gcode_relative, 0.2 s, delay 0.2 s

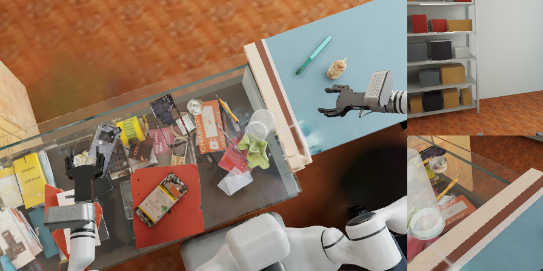R 353 -353 69, 44 56 -70, 74 -67 -7, 61. L 429 328 158, 94 -24 -26, -25 -97 -2, 62. Camera 157 100 1252, 19 -7 -98, -35 -94 0

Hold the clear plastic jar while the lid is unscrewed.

T1 G91 G1 X-2.7 Y24.9 Z-1.1 A3.1 B-3.2 C7.1 S61.7
